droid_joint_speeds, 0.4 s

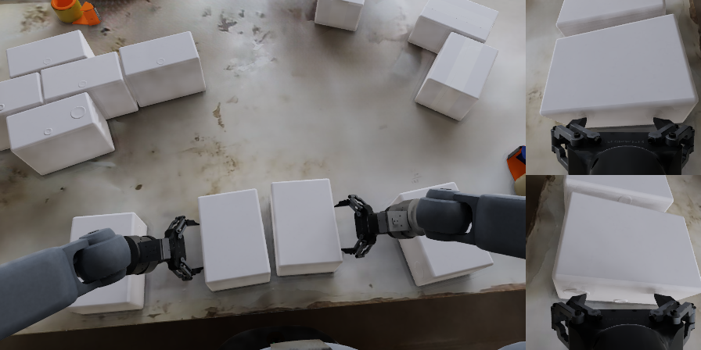R joints -143 -27 64 116 35 -8 -15, 361 -159 74, 22 53 -82, 97 0 26, 102. L joints 143 14 -63 -121 -33 13 16, 344 175 73, 25 -51 -82, -96 -7 -25, 102. Camera 94 46 996, 42 -3 -91, -8 -100 0

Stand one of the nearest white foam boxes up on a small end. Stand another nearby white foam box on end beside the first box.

[-0.02, -0.07, 0.03, -0.02, 0.03, 0.01, -0.01, 0.00, 0.03, 0.07, -0.02, -0.01, -0.03, 0.02, -0.06, 0.00]
